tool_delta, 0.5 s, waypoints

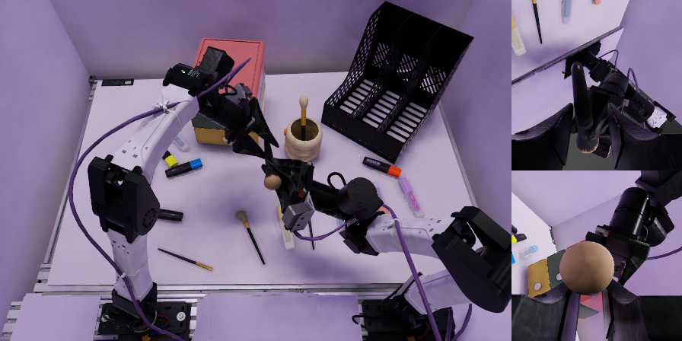R 6 687 436, -93 -24 27, 32 -91 27, 20. L 8 692 489, 75 66 -7, 65 -72 23, 37. Camera 942, -2 85 53, 100 3 0

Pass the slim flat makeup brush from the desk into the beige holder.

R432527490502463540480 L483479457508504530499
